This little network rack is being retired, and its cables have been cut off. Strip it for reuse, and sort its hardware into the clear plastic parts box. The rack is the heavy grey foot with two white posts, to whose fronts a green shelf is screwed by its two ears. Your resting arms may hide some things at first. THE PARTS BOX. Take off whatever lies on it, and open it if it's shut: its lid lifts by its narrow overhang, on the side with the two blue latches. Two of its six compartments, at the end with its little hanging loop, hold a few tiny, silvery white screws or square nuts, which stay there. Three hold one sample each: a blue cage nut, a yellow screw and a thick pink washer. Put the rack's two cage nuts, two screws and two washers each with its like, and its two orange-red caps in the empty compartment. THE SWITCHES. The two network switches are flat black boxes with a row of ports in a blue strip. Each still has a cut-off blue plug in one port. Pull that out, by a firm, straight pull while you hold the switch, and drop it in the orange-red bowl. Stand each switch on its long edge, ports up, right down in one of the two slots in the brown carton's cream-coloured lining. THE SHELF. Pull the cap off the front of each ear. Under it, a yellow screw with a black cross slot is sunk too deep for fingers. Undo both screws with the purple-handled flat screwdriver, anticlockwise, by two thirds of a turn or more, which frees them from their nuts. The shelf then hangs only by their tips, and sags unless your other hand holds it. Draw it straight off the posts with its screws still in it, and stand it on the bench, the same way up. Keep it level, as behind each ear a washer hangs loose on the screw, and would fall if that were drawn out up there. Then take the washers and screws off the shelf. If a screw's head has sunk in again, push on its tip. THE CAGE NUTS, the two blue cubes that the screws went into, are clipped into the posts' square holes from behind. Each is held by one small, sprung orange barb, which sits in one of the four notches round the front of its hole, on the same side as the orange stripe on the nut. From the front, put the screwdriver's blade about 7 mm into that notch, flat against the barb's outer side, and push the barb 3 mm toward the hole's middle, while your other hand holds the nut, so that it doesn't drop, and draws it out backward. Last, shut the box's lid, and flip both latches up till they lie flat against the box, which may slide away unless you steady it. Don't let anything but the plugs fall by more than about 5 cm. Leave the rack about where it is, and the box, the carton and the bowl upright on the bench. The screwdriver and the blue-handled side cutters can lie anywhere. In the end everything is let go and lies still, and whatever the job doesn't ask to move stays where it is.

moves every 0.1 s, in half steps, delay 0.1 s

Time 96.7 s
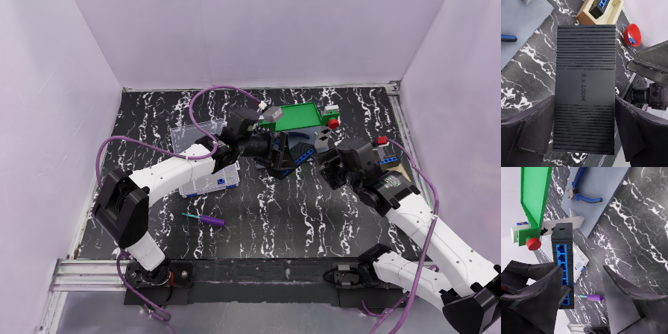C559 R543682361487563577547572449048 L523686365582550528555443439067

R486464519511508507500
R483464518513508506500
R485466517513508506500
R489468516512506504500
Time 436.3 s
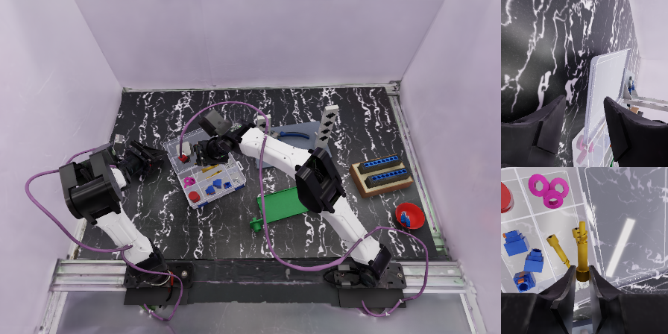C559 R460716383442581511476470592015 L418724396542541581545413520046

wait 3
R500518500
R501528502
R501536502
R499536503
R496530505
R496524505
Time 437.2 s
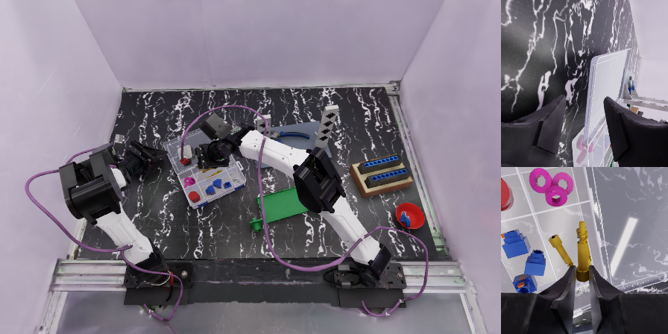C559 R461721382443581510476471593015 L418724396542541581545413520046

R496524505
R498518504
R499518506
R498520504
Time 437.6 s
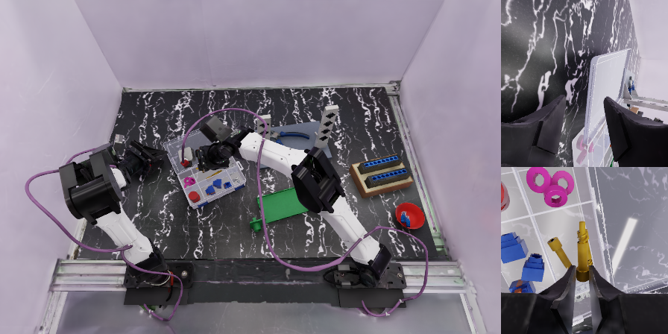C559 R460723383442581511476471592015 L418724396542541581545413520046

R499516503501502502514
R499512503501502502507
R499508503500502500506
R499506503
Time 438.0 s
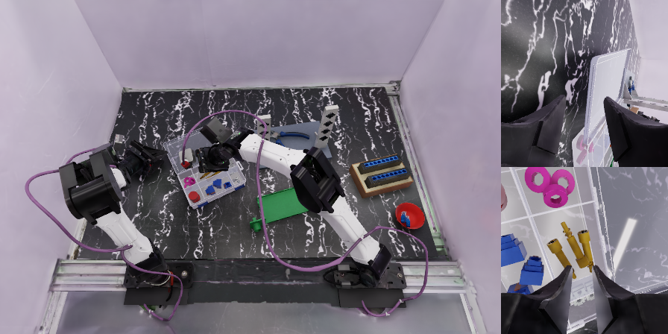C559 R460725383442581511476470592023 L418724396542541581545413520046

R501504502
R501504502
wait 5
R503474501 L505500508
R507444500 L511500517
R516424495 L515500524
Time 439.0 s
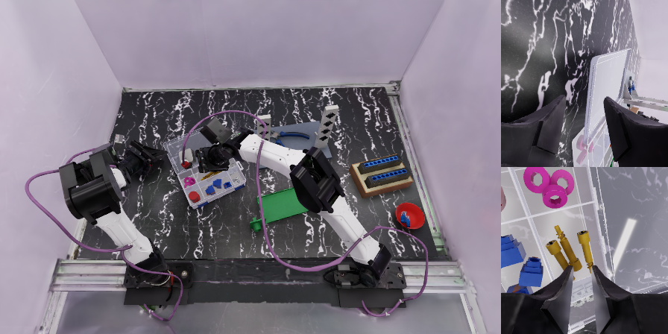C559 R460725383442581511476470592022 L418724396542541581545413520046

R524414489503500501500 L518502531
R536430482504498500500 L516502537
R542430480508498502500 L511502540
R542430480513496506500 L511500540
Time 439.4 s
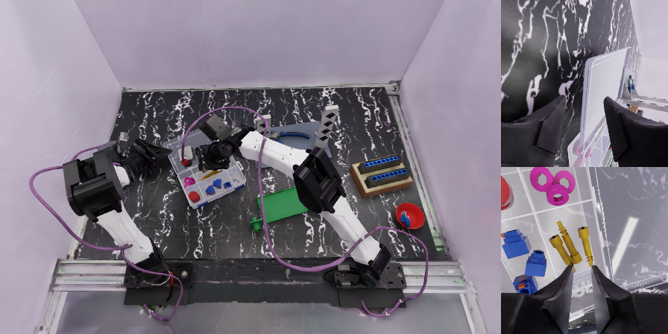C559 R462721381443582510475472593022 L421724398543541580545413520046

R539434487517496508500 L510498541
R542440488522494512510 L511498543
R548442486527492513510 L511498543
R560444479531490516515 L505500535
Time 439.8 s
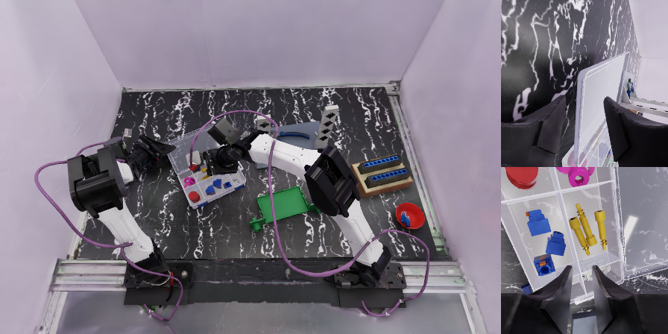C559 R469719376444582510474470592027 L424724402544541580545413520046

R565436480538488519508 L501500523
R566432482542486521513 L496500517
R565432483543486520508 L495500515
R546438494538490519506 L495500515
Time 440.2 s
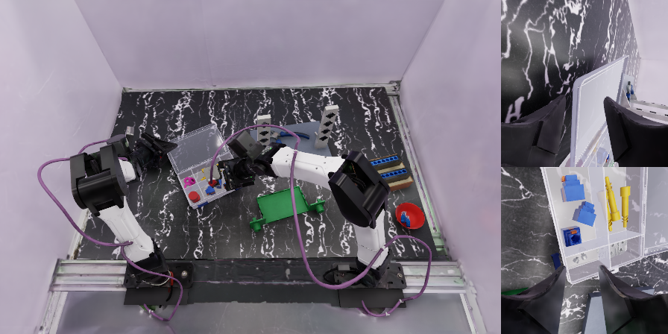C559 R482718368441579515470461587042 L425724404543541580545413520046

R547446492537490517509 L495500515
R550452490537490517508 L497500514
R562460482535490514506 L499498510
R556456484533490515500 L500498504
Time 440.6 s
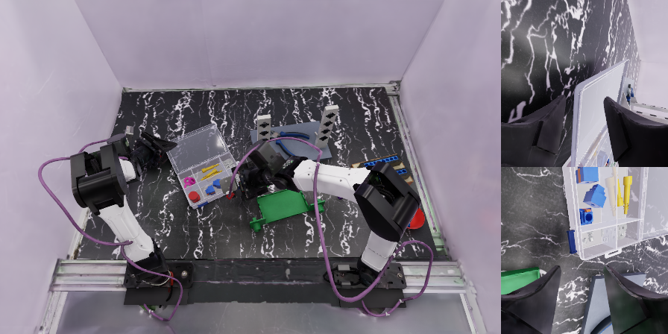C559 R491716363436574521467450580053 L424725405542541581545413521046

R541450493531490516500
R531458497527492513500
R527466497523492509500
R521470496519494507500
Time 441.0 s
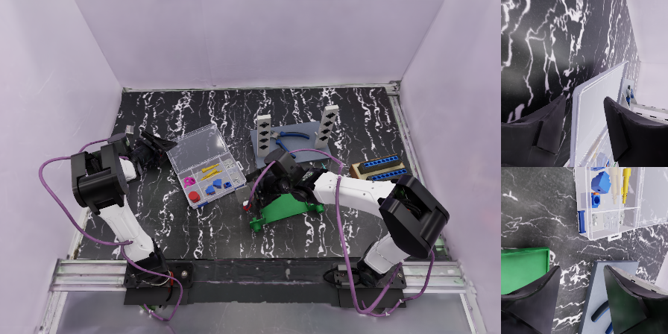C559 R499714360432569526467440573053 L424724406541541581545413521046

R518472495517494508500
R517474497514496508500
R517476497514496508500
R516476499513496506500
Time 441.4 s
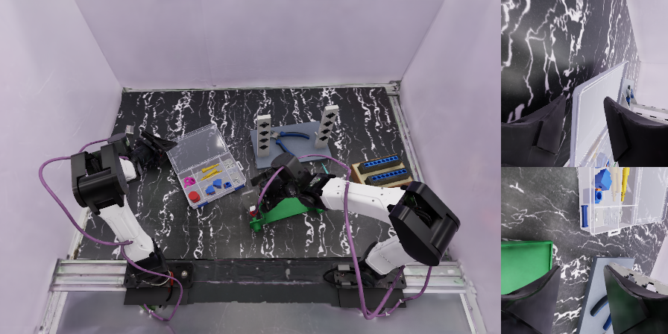C559 R502713358431567527466436569053 L424724406541541581545413521046

R517476497513496506500
R512476500510496505500
R508478502509498506500
R503480505508498505500
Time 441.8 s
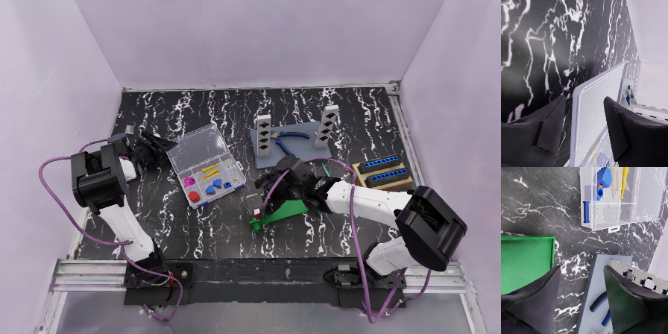C559 R504712357430565529466434567053 L424724406541541581545413521046

R502482503506498506500
R501482502506498506500
R503482501506498506500
R501484502505498504500
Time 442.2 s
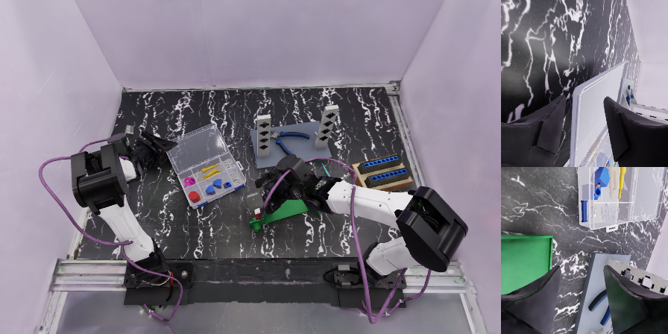C559 R504712358429564529467433567053 L424724406541541581545413521046

R500488500
R498494501
hold
hold
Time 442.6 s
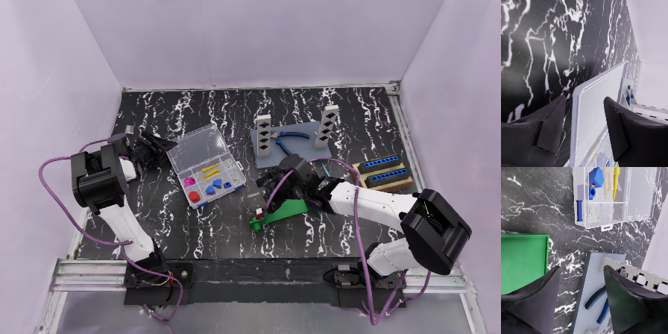C559 R504710358428563530467431565053 L424724406541541581545413521046

L502484499505512511500
L504470495508524521500
L507456493513534532500
L510442486516542537500
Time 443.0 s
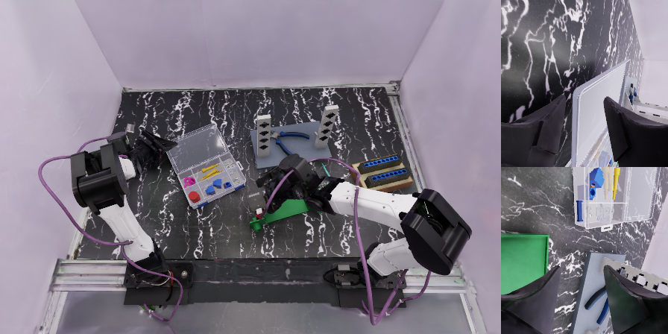C559 R504710358428563530467431565053 L424724406543542580550415518046

L513438480519546538500
L516444473517548539500
L518452469517550539500
L521456466516550537500
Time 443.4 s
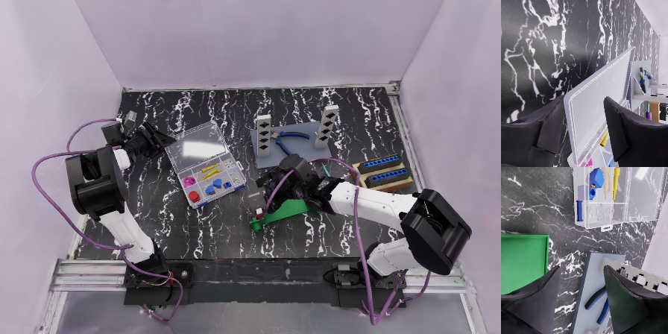C559 R504710358428563530467431565053 L425717406549545575566425502046

L522456464518552536500
L527454464520552535500
L529454463520554535500
L529452460520554535500
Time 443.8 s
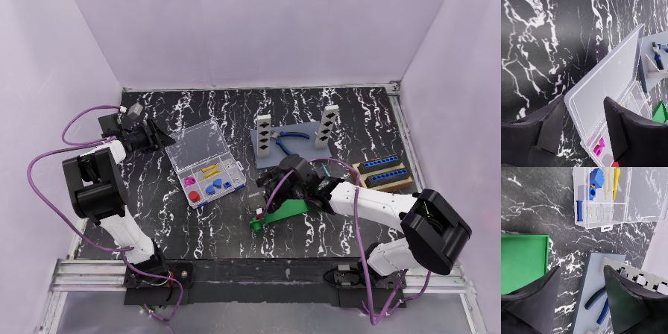C559 R504710358428563530467431565053 L425713403555550567577438483046

L532452456519554533500
L532454454520554532500
L536454449519554530500
L537456443519556530500
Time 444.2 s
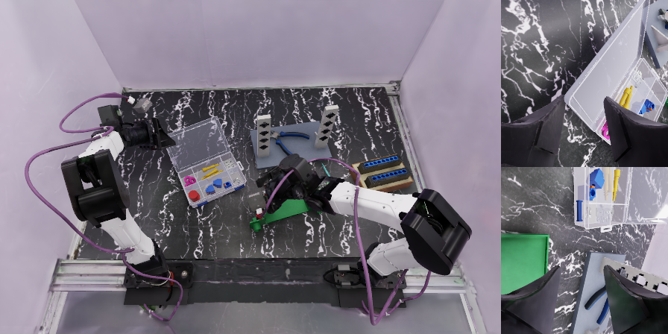C559 R504710358428563530467431565053 L427708400559555559580454462046

L538460440516554530500
L539464438516554530500
L537468434515552531495
L535472433515552531495
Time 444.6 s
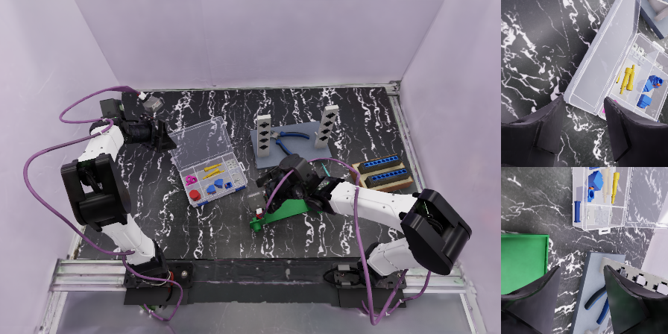C559 R504710358428563530467431565053 L431704396563559550575471440046

L534474434513552532495
L533476432513552532500
L533480432513550532500
L532482430513550532500
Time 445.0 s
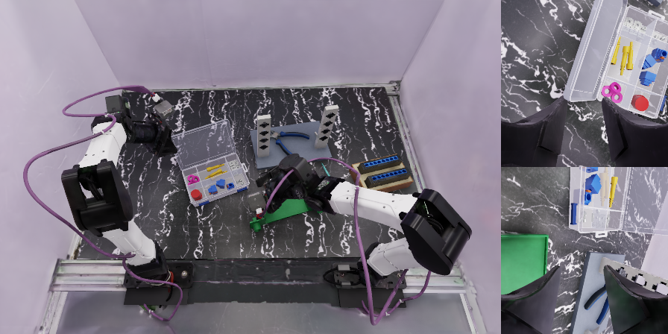C559 R504709358428563530467431565053 L434701390563565541562488423041

L536488423515538535500
L538494417517528539500
L540508411521514541495
L538516414525504543495
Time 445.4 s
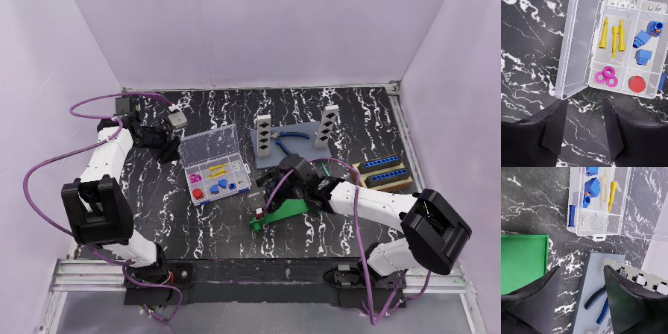C559 R504710358428563530467431565053 L440698381558572537548506412040

L529528430527496547500
L520536442530488547500
L516548454529482543500
L512558459529478538500
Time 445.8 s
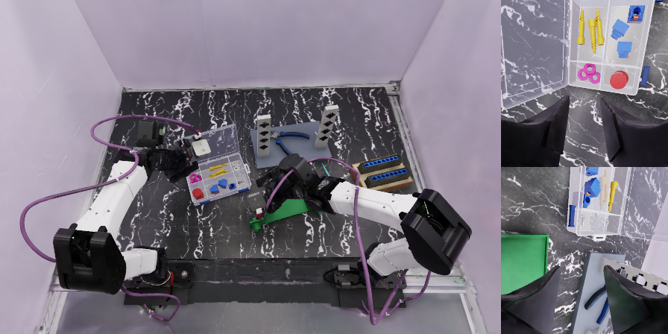C559 R504710358428563530467431565053 L449701368545577545538529412036

L507564467529474534500
L506564475532472532500
L495544492526474522500
L493534493525474517500
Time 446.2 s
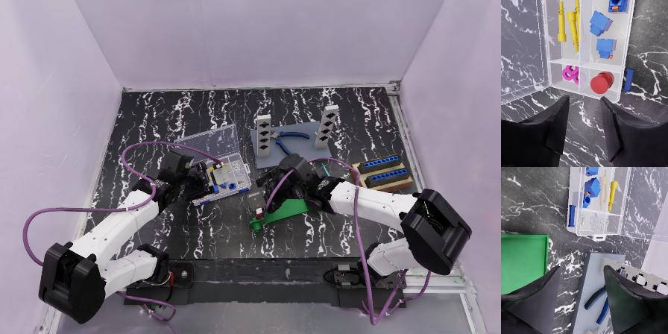C559 R504710358428563530467431565053 L454712359531578554532545417036

L494524494522476512500
L496524490519480512500
L500524481511484507500
L495518484509484504500
